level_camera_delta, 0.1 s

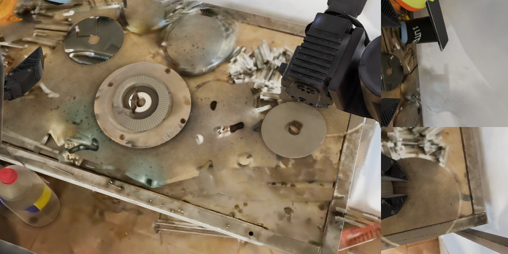R 169 684 373, 14 95 27, 88 0 -47, 23. L -295 557 424, 43 28 86, 89 2 -45, 103. Camera 700, -4 91 42, 100 5 0

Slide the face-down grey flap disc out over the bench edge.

R493504485499500500500
